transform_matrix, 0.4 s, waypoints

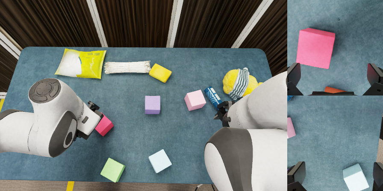R 336 -251 310, 2 0 -100, -100 -3 -2, 85. L 396 194 165, 0 0 -100, -85 52 -1, 85. Camera 225 -29 858, 39 1 -92, 0 -100 -1
right matrix: 0.026 -0.999 0.022 0.336 -1.000 -0.026 0.002 -0.251 -0.001 -0.022 -1.000 0.310; gripper: 0.085
left matrix: -0.520 -0.854 0.005 0.396 -0.854 0.520 -0.003 0.194 0.000 -0.006 -1.000 0.165; gripper: 0.085

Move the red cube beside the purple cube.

left matrix: -0.644 -0.765 0.002 0.424 -0.765 0.644 -0.003 0.179 0.001 -0.004 -1.000 0.114
